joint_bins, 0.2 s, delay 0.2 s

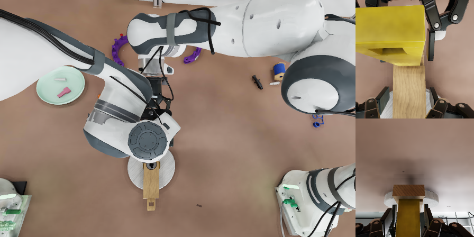R joints 45 56 7 -73 33 88 39, 238 28 73, -81 -1 -59, 2 -100 -1, 58. L joints -41 24 -32 -130 51 144 -113, 178 27 46, 25 1 -97, -1 -100 -1, 68. Camera -3 7 706, 38 -11 -92, -4 -99 10

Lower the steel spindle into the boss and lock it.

126 131 128 138 127 120 130 166 131 120 123 125 119 125 133 196
